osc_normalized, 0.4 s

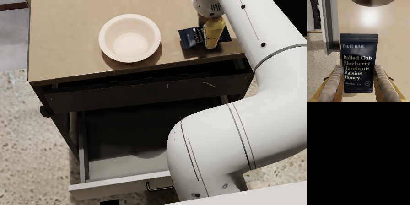R 682 -180 42, 0 0 -100, 100 4 0, 56. Camera 152 39 690, 48 -8 -88, -16 -99 0

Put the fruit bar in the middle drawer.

[-0.496, 0.044, 0.018, 0.000, 0.000, 0.000, 0.82]
